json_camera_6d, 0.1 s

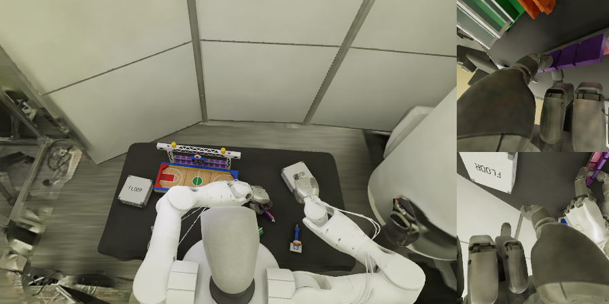R 312 150 1221, 8 5 100, -15 99 -3, 28, tips -50 -72 197, -46 -106 197, -28 -73 99, -8 -77 94, 10 -84 84. L 177 290 1340, 21 72 66, 76 -54 36, 5, tips -43 86 188, -43 98 186, -28 77 99, -7 79 94, 11 85 83. Camera 1320, 2 -54 -84
{"right": {"position": [0.312, 0.150, 1.221], "rotation": [0.985, 0.149, -0.081, -0.152, 0.988, -0.035], "gripper": 0.028, "thumb": [-0.050, -0.072, 0.197], "index": [-0.046, -0.106, 0.197], "middle": [-0.028, -0.073, 0.099], "ring": [-0.008, -0.077, 0.094], "little": [0.010, -0.084, 0.084]}, "left": {"position": [0.177, 0.290, 1.340], "rotation": [-0.616, -0.425, 0.664, 0.759, -0.545, 0.356], "gripper": 0.005, "thumb": [-0.043, 0.086, 0.188], "index": [-0.043, 0.098, 0.186], "middle": [-0.028, 0.077, 0.099], "ring": [-0.007, 0.079, 0.094], "little": [0.011, 0.085, 0.083]}}

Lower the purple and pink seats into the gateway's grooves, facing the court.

{"right": {"position": [0.312, 0.150, 1.220], "rotation": [0.985, 0.149, -0.082, -0.153, 0.988, -0.035], "gripper": 0.029, "thumb": [-0.050, -0.072, 0.197], "index": [-0.046, -0.106, 0.197], "middle": [-0.028, -0.073, 0.099], "ring": [-0.008, -0.077, 0.094], "little": [0.010, -0.085, 0.084]}, "left": {"position": [0.177, 0.288, 1.334], "rotation": [-0.614, -0.424, 0.666, 0.761, -0.543, 0.355], "gripper": 0.000, "thumb": [-0.043, 0.086, 0.188], "index": [-0.043, 0.097, 0.186], "middle": [-0.028, 0.077, 0.099], "ring": [-0.007, 0.079, 0.094], "little": [0.011, 0.085, 0.083]}}
